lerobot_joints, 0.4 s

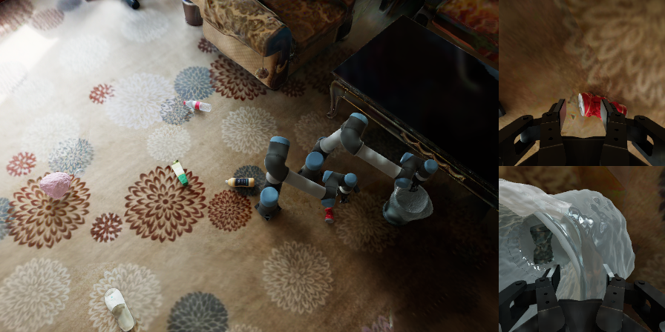R joints -341 -70 82 -102 -90 -193, -545 -540 243, 0 0 -100, 53 -85 0, 50. L joints 35 -90 116 -116 -90 -36, -296 -156 175, 0 0 -100, -94 34 0, 41. Camera -600 867 2345, 36 -29 -89, -64 -77 0
{"right_j1.pos": -340.6, "right_j2.pos": -70.4, "right_j3.pos": 82.3, "right_j4.pos": -101.7, "right_j5.pos": -90.1, "right_j6.pos": -192.9, "right_grip.pos": 59, "left_j1.pos": 34.5, "left_j2.pos": -90.4, "left_j3.pos": 116.4, "left_j4.pos": -115.8, "left_j5.pos": -90.0, "left_j6.pos": -35.7, "left_grip.pos": 49}

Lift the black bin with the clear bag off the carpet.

{"right_j1.pos": -340.6, "right_j2.pos": -70.4, "right_j3.pos": 82.3, "right_j4.pos": -101.7, "right_j5.pos": -90.1, "right_j6.pos": -192.9, "right_grip.pos": 59, "left_j1.pos": 30.5, "left_j2.pos": -90.4, "left_j3.pos": 121.5, "left_j4.pos": -120.9, "left_j5.pos": -89.9, "left_j6.pos": -4.4, "left_grip.pos": 100}
